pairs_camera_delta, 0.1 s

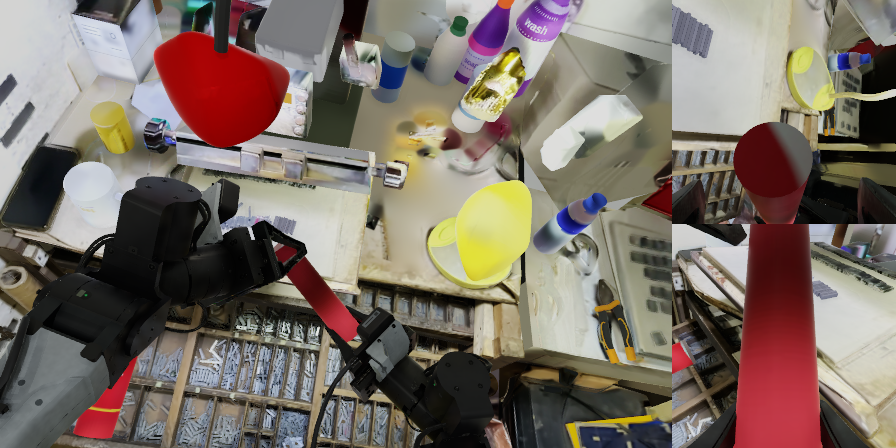R 8 138 613, -69 -54 48, 71 -64 30, 35. L -75 45 561, 62 -7 78, 72 -36 -60, 75. Camera 732, 13 -48 -87

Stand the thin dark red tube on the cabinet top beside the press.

R: position x=+0 y=+0 z=+0 rotation rx=+0.0 ry=-0.1 rz=+0.0 grip=-10 | L: position x=+6 y=+0 z=+12 rotation rx=-0.3 ry=-1.3 rz=-0.7 grip=-1
